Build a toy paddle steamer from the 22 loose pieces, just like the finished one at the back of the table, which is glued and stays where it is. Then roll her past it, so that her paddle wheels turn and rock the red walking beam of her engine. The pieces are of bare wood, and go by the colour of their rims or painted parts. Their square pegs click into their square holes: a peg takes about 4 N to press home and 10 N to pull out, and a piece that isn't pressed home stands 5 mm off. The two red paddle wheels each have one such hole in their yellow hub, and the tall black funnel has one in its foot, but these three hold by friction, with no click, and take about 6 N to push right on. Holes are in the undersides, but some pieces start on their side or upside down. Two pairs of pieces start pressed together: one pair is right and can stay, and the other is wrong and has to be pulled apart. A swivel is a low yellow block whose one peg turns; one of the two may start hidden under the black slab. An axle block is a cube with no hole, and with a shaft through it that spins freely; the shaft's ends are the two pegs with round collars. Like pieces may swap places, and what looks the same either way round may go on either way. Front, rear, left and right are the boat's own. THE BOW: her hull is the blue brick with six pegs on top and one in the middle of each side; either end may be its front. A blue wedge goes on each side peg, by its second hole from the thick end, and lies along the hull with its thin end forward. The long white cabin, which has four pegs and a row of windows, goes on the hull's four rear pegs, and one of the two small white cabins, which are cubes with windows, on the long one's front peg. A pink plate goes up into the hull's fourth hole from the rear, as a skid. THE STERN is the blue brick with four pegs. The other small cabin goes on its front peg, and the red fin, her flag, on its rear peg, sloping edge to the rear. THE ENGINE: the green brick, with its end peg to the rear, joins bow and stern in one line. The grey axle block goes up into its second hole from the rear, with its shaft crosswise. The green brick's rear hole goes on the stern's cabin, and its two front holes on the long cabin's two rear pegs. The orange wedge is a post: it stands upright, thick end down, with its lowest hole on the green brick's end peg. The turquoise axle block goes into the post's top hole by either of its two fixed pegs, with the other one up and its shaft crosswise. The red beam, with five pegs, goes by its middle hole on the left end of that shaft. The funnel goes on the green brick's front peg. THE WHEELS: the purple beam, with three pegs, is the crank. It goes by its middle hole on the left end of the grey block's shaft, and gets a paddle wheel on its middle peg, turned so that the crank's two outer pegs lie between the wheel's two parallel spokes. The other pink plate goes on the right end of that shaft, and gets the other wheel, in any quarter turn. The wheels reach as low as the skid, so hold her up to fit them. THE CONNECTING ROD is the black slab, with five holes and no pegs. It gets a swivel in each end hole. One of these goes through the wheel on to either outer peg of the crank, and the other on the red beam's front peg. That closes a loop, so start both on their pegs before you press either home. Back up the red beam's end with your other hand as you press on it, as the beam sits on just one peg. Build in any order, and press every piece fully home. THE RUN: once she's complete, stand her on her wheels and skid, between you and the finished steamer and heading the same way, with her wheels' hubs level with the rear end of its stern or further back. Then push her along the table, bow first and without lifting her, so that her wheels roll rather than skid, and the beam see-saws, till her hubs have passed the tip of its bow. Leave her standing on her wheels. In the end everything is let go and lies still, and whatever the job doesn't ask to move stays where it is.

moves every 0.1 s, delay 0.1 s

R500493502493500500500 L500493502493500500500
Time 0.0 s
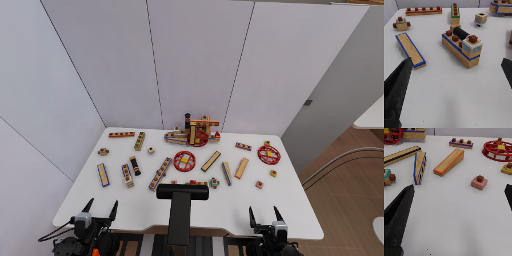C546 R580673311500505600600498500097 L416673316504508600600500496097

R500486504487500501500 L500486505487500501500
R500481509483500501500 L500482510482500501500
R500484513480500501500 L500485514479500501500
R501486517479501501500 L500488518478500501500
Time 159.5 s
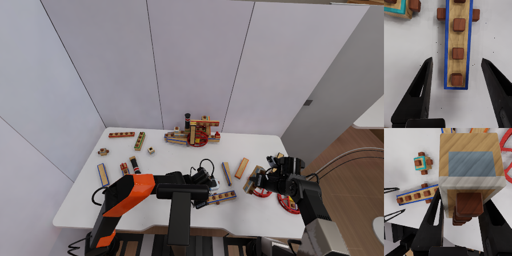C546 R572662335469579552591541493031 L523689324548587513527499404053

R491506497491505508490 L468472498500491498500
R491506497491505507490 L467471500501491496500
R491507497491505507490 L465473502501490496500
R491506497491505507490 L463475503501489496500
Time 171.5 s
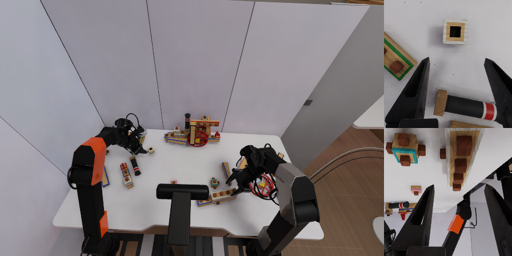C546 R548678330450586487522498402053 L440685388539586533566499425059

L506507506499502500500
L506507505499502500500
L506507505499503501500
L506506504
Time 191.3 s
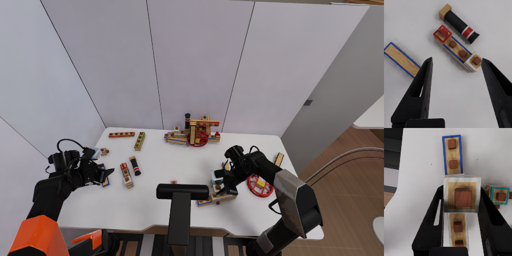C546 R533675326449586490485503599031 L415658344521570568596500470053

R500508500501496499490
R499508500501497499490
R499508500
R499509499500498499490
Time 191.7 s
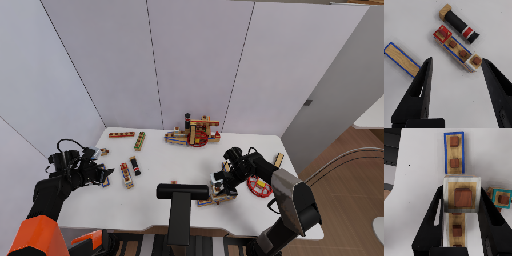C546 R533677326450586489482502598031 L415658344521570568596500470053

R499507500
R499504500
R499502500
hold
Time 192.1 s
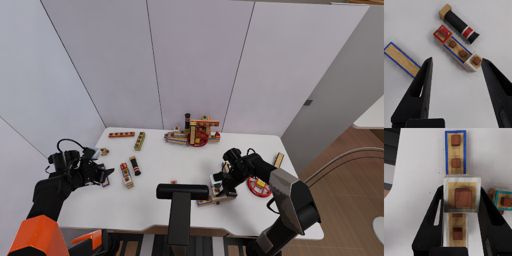C546 R533679326451586488481502598031 L415658344521570568596500470053

hold
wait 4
R500502500501499499490
R501504500
R501505499501498498490
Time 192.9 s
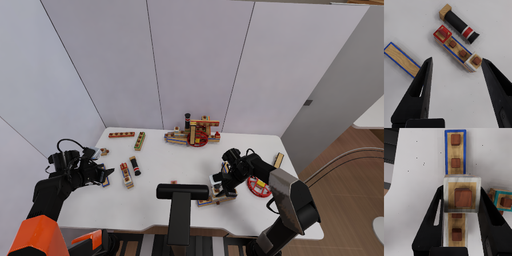C546 R533680326452587489480501598031 L415658344521570568596500470053

R501506499
R500503499
hold
hold
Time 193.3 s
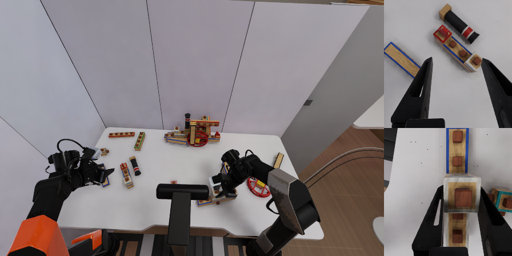C546 R533681326453588489478501598031 L415658344521570568596500470053

hold
R500501500
hold
R500503500
R500505500
R500506500
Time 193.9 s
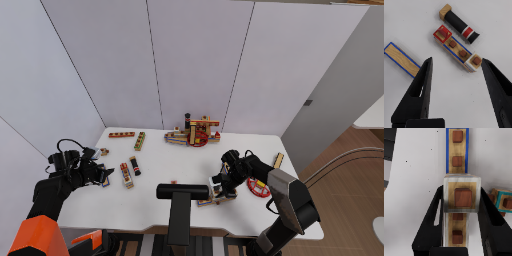C546 R533682326453588489478501598031 L415658344521570568596500470053

R500506500
R500503500
hold
hold
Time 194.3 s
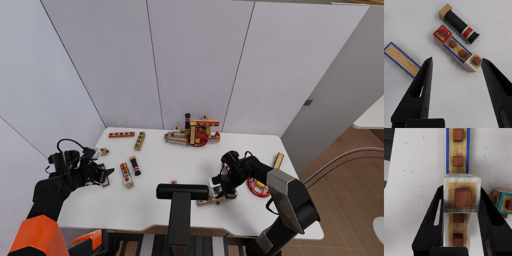C546 R533683326453588489478501598031 L415658344521570568596500470053

hold
R501504500500500499490
R503507499499500498490
R504510498
R505512498498500497490
R505512497498501496490
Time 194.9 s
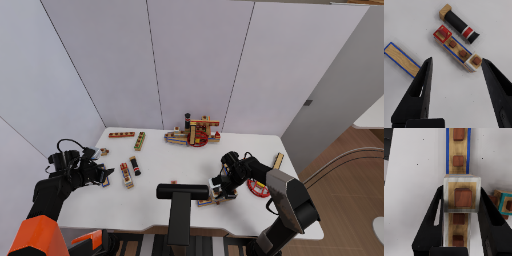C546 R533684326453588489478500598031 L415658344521570568596500470053

R506514497497501495490
R506514497497500495490
R506513497497500495490
R506513497497500495490
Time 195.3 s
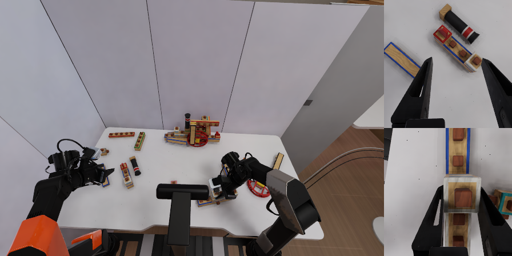C546 R533685326453587490478500598031 L415658344521570568596500470053

R506514497497501495490
R506513497497501495490
R506513497497500495490
R504509498497500496490
R502505499498500497490
R500501501499500499490
R499497501500500500490
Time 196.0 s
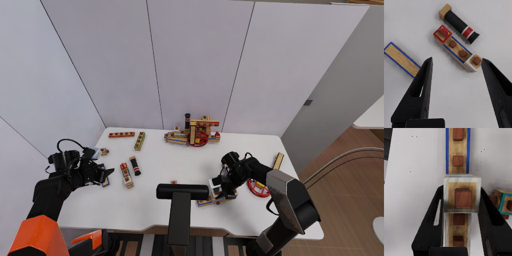C546 R533685326453588489478500598031 L415658344521570568596500470053

R499498501
hold
hold
hold
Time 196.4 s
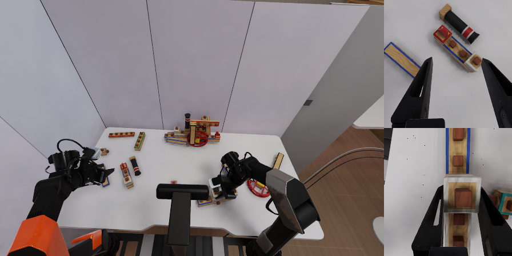C546 R533684326453588489478501598031 L415658344521570568596500470053

hold
R500500501
R500500500500500500523
R500500500500500500523
R500500500500500500520
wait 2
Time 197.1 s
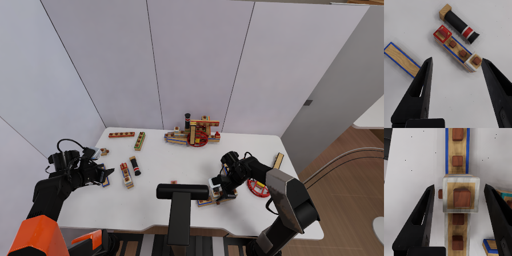C546 R533684326453588489478500598053 L415658344521570568596500470053

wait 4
R505490502
R511480503
R514471508499507498500
R515467510498513496500
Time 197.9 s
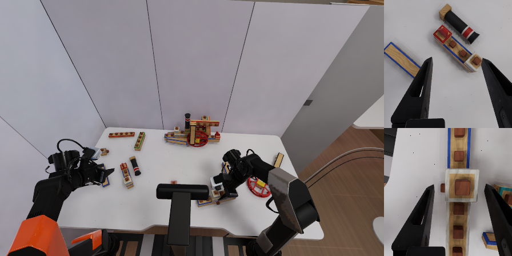C546 R536679326455588488480503598053 L415658344521570568596500470053

R512472512498516494492
R510480511498518494492
R509487510497518494495
R509490510497518494500
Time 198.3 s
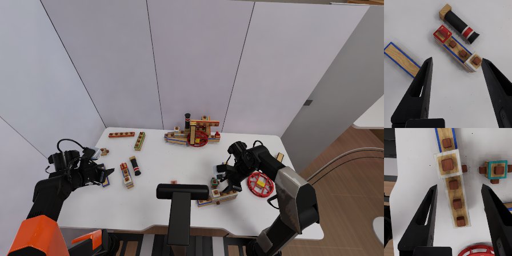C546 R540671330459591494501507600046 L415658344521570568596500470053

R508492510498518495500
R508495510498518495500
R508497510498518495500
R508498510498518495500
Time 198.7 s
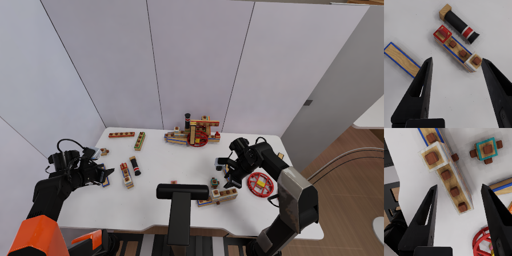C546 R544668334467594502531510595046 L415658344521570568596500470053

R509500510498518495500
R509502509498518496500
R508504509498519496500
R508505510499519496500
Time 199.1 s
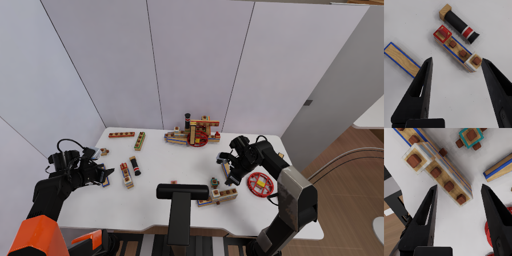C546 R546668337473596506553510585046 L415658344521570568596500470053

R508506511500518497500
R508508510500518497500
R509510510500519497500
R508511509500519497500
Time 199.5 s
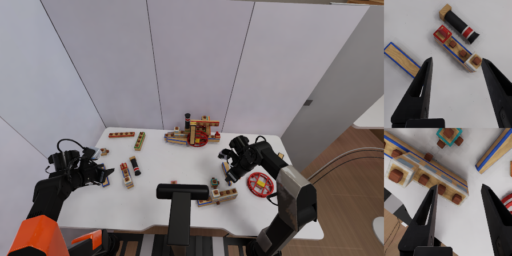C546 R550671341480597512576507565046 L415658344521570568596500470053

R508512509501519497500
R508514509501519498500
R508515509501519498500
R508516509502519498500
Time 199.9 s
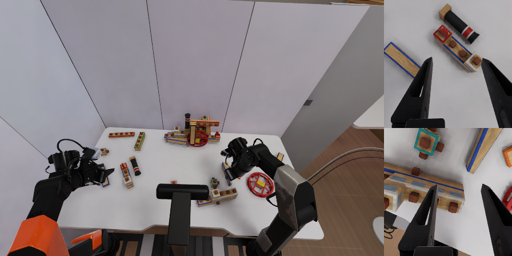C546 R553676345488598518591504541046 L415658344521570568596500470053

R508520509502518499500
R507521508502516499500
R506515505501511499500
R504513504501507499500
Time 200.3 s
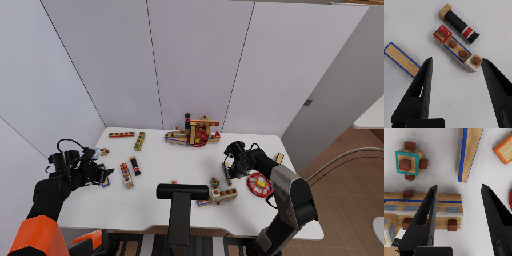C546 R555682348493597522597502522046 L415658344521570568596500470053

R503512504501506500500
R503512503500504500500
R503510503500504499500
R503509503500504499500
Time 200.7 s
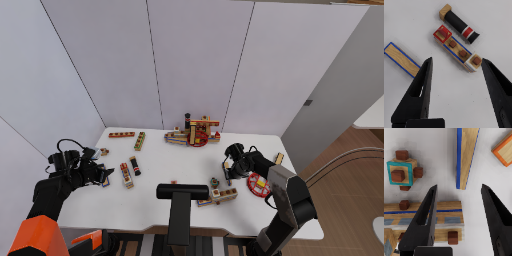C546 R556686349495597524599501515046 L415658344521570568596500470053

R502509502500503500500
R502509502500503500500
R502508502500503500500
R502505502
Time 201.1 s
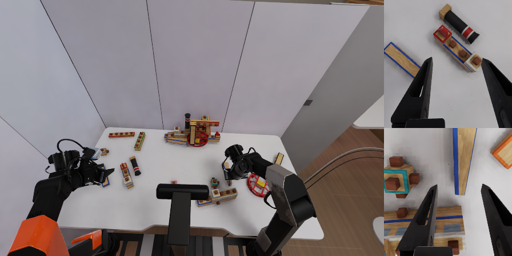C546 R556689350496597524599501511046 L415658344521570568596500470053

R502503501
R501501501
hold
hold
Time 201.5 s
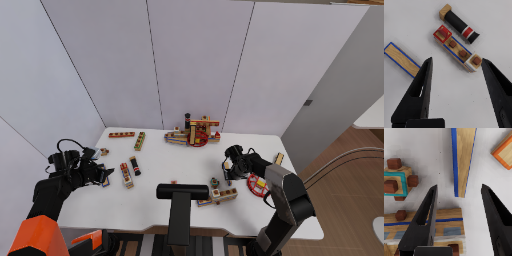C546 R556690350496597524599501511046 L415658344521570568596500470053

R502509503501502500500
R502516505
R502518504
R501516503
R501513503
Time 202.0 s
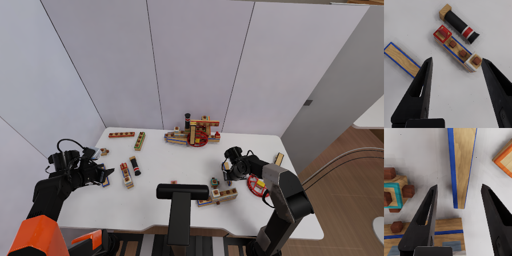C546 R557694351496597526600501509046 L415658344521570568596500470053

R500511502
R500509502
R500509502
R500507501
